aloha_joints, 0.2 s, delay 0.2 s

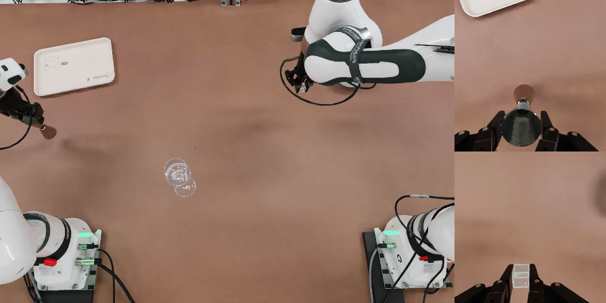R joints 21 7 13 -125 1 132 26, 442 -207 184, -3 2 -100, 16 -99 -2, 22. L joints -57 -67 72 -154 65 103 -27, 349 629 172, 1 0 -100, -8 -100 0, 48. Camera -101 17 1040, 36 1 -93, -1 -100 -1
[-0.990, -1.169, 1.262, -2.695, 1.131, 1.804, -0.470, 0.54, 0.374, 0.122, 0.235, -2.185, 0.009, 2.300, 0.458, 0.25]

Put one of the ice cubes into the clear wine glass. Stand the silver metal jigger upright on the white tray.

[-1.155, -1.105, 1.339, -2.556, 1.128, 1.828, -0.500, 0.09, 0.430, 0.085, 0.289, -2.196, -0.026, 2.284, 0.432, 0.00]
